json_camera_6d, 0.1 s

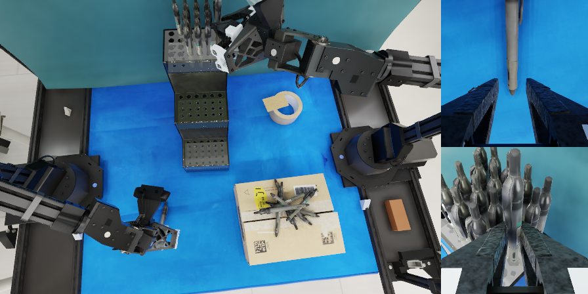R -3 -237 464, -70 -51 51, 67 -71 21, 8. L -184 248 685, 0 30 95, 99 13 -4, 22. Camera 779, 0 -29 -96
{"right": {"position": [-0.003, -0.237, 0.464], "rotation": [-0.251, -0.490, -0.835, 0.672, -0.709, 0.214], "gripper": 0.008}, "left": {"position": [-0.184, 0.248, 0.685], "rotation": [0.139, -0.943, 0.301, 0.990, 0.132, -0.043], "gripper": 0.022}}

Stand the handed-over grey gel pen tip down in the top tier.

{"right": {"position": [-0.003, -0.236, 0.464], "rotation": [-0.250, -0.487, -0.837, 0.672, -0.709, 0.212], "gripper": 0.000}, "left": {"position": [-0.185, 0.253, 0.689], "rotation": [0.139, -0.943, 0.301, 0.990, 0.132, -0.043], "gripper": 0.023}}
